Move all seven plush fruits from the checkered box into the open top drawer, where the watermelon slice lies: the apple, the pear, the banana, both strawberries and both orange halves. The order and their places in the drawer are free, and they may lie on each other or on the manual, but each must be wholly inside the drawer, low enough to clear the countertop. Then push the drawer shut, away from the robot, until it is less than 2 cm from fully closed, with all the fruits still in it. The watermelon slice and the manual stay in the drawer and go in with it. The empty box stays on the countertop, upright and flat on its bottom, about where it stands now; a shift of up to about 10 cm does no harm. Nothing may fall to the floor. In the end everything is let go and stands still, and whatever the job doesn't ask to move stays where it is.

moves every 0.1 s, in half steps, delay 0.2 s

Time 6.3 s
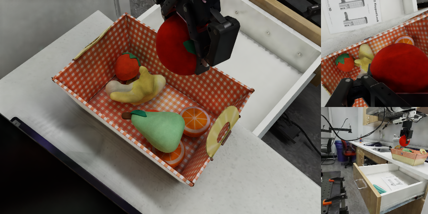C564 R509592315501600491551491415075e592506406

R506492507
R504496506
hold
hold
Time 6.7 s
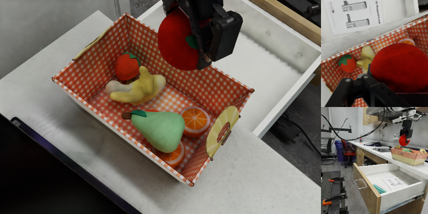C564 R510591317501600492551492415075e592505407

hold
R497502497
R497500497
R498500495
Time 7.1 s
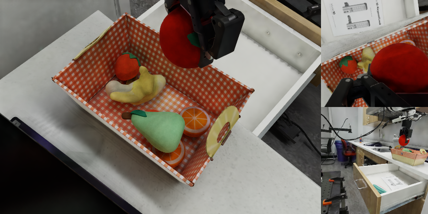C564 R511591317501600492551493414075e593505407

R497500497
R497500497
R497500497
R497500497
R497500497
R497500497
R497500497
R497500497
R497500497
R517504506
R539510516497502501490
R586522538496504499490
R629532560494508498490
R653554575491512495490
R665572584489514494490
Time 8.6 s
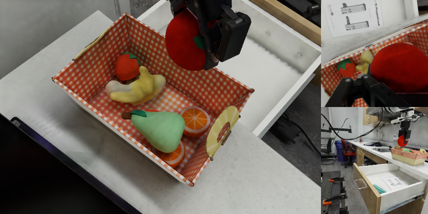C564 R514593318500600491551492414075e596502409

R636610571486516491490
R601642556484516490490
R555664535484518492490
R524676517486518493490
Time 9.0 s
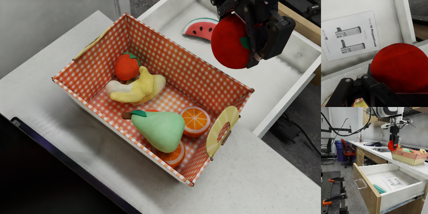C564 R533605326501599487546488412075e604495417

R504680501486514493490
R493684491486512493490
R490678488488508493490
R490668488491506495490
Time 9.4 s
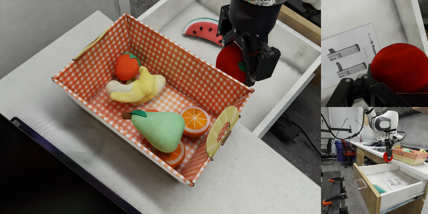C564 R538630330502598481537482409075e601498413

R492642486493502495490
R492618480493500495490
R492584476493500495490
R492560476493500495490
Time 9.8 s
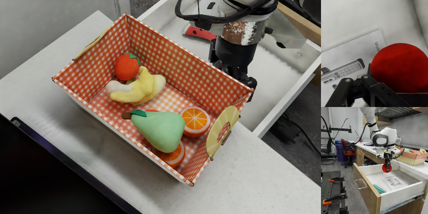C564 R537654331503598479534479408075e591508404

R493538478492500497514
R494524481494500498514
R495514483494498498514
R497508484495498496509
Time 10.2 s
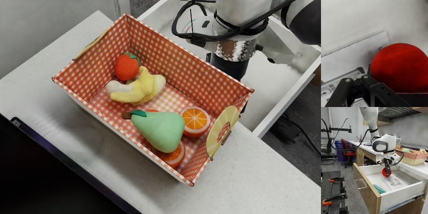C564 R537663331503598479533479408077e587514400

R499486487495498496500
R500466487495500496500
R502420490495500496500
R505376493
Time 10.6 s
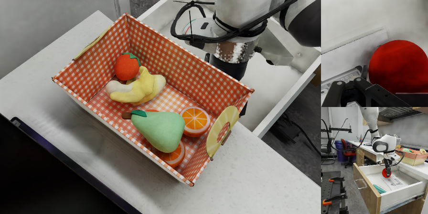C564 R536663330502598478534479408089e587514400

R514340503498504495500
R520318514501506496500
R532312529503510497500
R542316537505512498500
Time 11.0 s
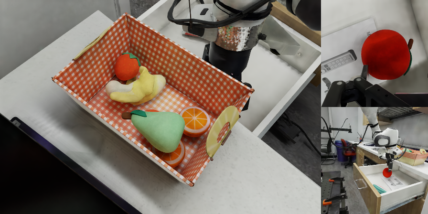C564 R534648326502597475534476409089e591508405

R533324531504512500500
R523330523504514500500
R489350494504514500494
R459368466504514500494
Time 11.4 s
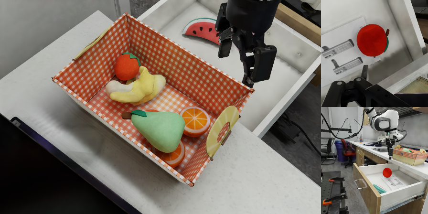C564 R535621327499597475530477407089e603496415

R429398433504514500494
R406426408504514500500
R397456398504512500500
R393478392507512498500
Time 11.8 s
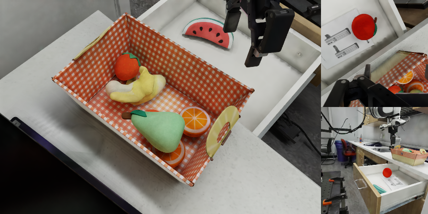C564 R530599323495597475524477406082e607492420

R399496399507510498500
R407502404507508498500
R421506418505506498500
R434504431505504498500
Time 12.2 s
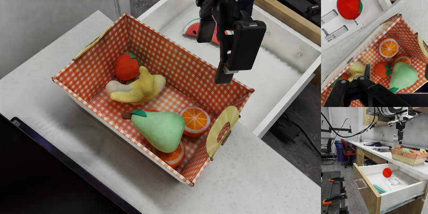C564 R517593310493597475519477404082e600499412

R449504447505502498500
R461504460
R473506475
R484506486
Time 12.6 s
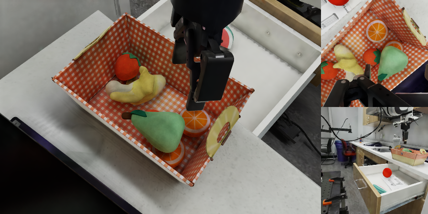C564 R508592301492597476517478404082e594507404

R489508494
R494508498
R496508500503502497500
R497508503503502497500
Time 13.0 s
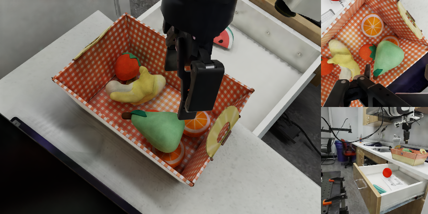C564 R506592298491597476518478404082e592510401

R496508500
R496506500
R498504499
hold
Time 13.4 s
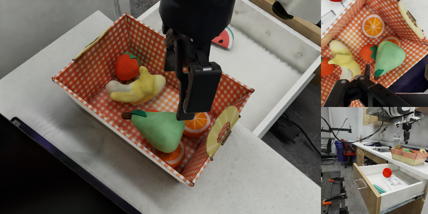C564 R506593298492597477517479404082e591511401

hold
hold
hold
R500516496
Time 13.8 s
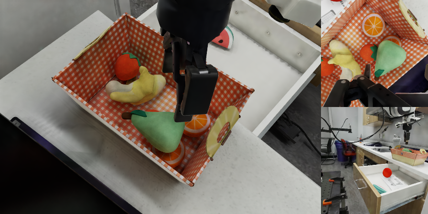C564 R505593298492597478516479404082e591512400

R496534492
R493562485498498499500
R490582475
R488566474
R489564471496498500500
R490558469493498502500
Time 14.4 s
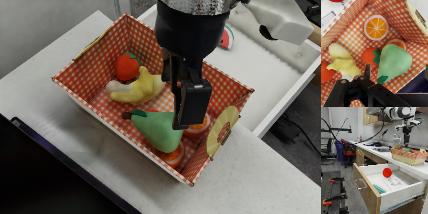C564 R505601298493598479516481403082e589514398

R492552469493498502500
R493550472493498502500
R494540475493498502500
R496530477493498502500
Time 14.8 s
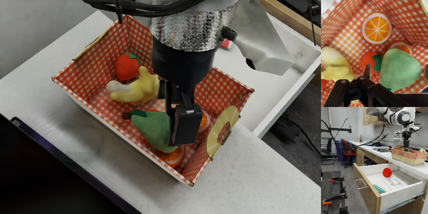C564 R504610296493598480516481403082e587519396

R495518479493498502460
R497512480494498500460
R498506482494498500460
R499502485494498500460
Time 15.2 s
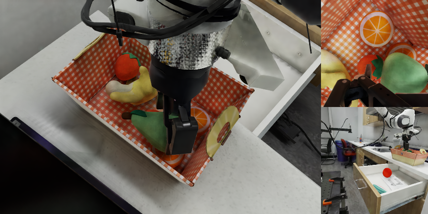C564 R504615295493598480516481403075e586522394

R500502487494498500460
R500502489494498500460
R502484494494498500460
R504466500494498500460
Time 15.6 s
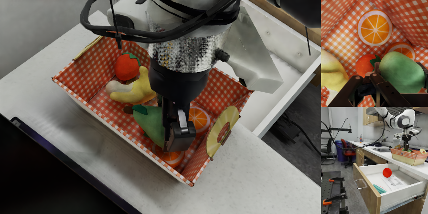C564 R504615294493598480516481403056e586522394

R512428513494498500490
R521392525
R528374534
R537372545
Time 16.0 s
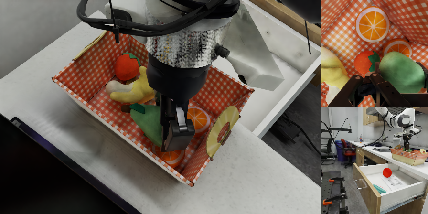C564 R502611293492597478516479404056e587521395

R538400546502498494490
R537430544502498494490
R531464537
R525488530
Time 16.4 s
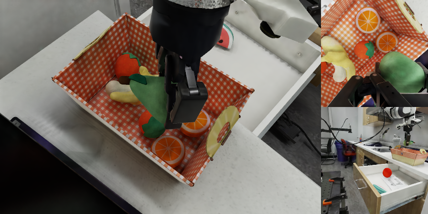C564 R504594295491597476517477404056e589514399

R521500525
R520502522
R518498521
R517496519
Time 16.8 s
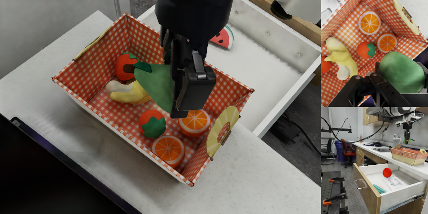C564 R505591297492597476517478404056e591511401

R513494516
R509494510
R505498504
hold
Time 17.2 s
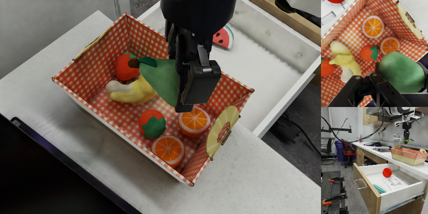C564 R507591299493597477516478404056e592510402

R498504495
R496504494
R496502494
R496502494
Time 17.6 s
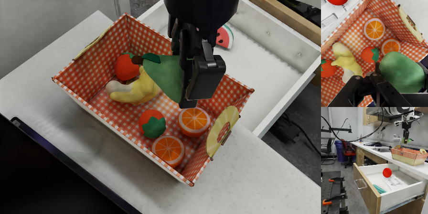C564 R508591300494597477517478404056e592509403

R496502494
R496502494
R496502494
R496502494
R496502494
R496502494
R496500494
R495500496
R495498496
R497498497
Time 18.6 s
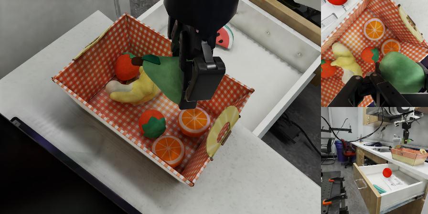C564 R508591300494597477517478404056e592509402

hold
hold
hold
hold
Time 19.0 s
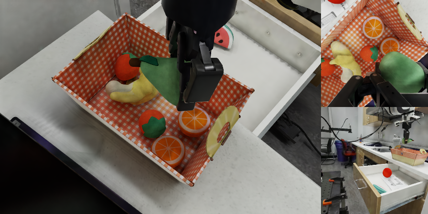C564 R507591299493597477517478404056e592509402

hold
R502500524502498501490
R500500547
R498502597508496503490
R502500646509494505490
R506500681512490507490
R512502700516488510490
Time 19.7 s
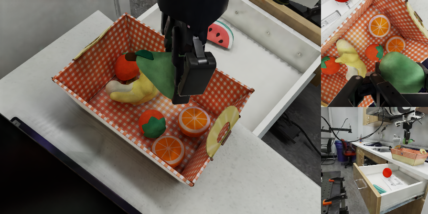C564 R505592304493597478518480404056e592508404

R520516706519486513490
R526532703518484515490
R530564686520484516490
R529590670520482516490
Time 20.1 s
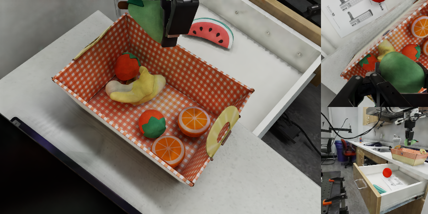C564 R502593329491599485522488403056e596500413

R529622636520482516490
R525644605520480516490
R522660572520480516490
R518668549519480513490
